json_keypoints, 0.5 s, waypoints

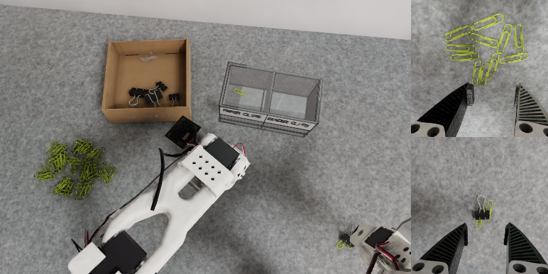R 115 -235 73, 19 -15 -97, -57 -82 2, 36. L 201 -29 43, 3 -3 -100, 83 -55 4, 38. Camera 113 -19 497, 31 6 -95, 10 -99 -3
{"right": {"points": [91.7, -217.1, 189.1, 130.5, -212.2, 72.3, 98.8, -258.3, 73.2]}, "left": {"points": [198.0, -25.4, 163.1, 225.6, -45.3, 44.4, 177.0, -13.1, 42.0]}}

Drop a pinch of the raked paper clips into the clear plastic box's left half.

{"right": {"points": [91.7, -217.2, 189.1, 130.6, -212.0, 72.2, 98.6, -258.4, 73.2]}, "left": {"points": [196.3, -21.3, 150.7, 224.0, -42.3, 32.5, 178.1, -9.6, 29.4]}}
